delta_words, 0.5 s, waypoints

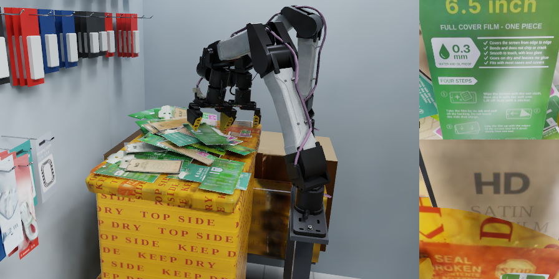R 115 499 1318, -4 99 -11, 99 3 -13, 87. L -1 439 1140, -19 98 0, 86 17 48, 94. Camera 513, 0 39 92, 100 0 0

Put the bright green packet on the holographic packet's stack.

R right 3 down 2 near 1 tipright 1 open 1 L right 1 down 17 near 1 tipnear 2 tipright 1
